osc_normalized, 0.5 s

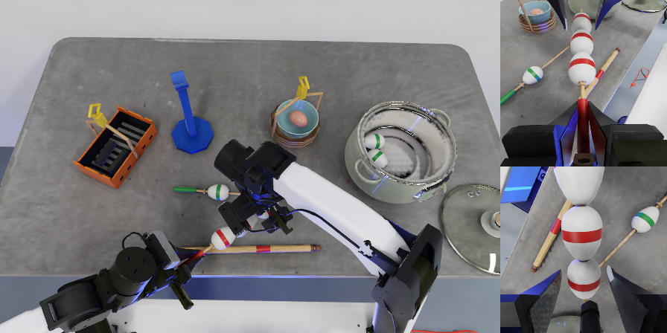R 256 -43 140, 10 -7 -99, 83 56 4, 57. L 151 97 131, 47 -63 -61, -80 -60 0, 13. Camera -6 -1 852, 45 -1 -89, 1 -100 2

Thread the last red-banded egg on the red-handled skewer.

[-0.003, 0.004, 0.066, 0.000, 0.000, 0.000, -0.32, 0.000, 0.000, 0.000, 0.000, 0.000, 0.000, 1.00]
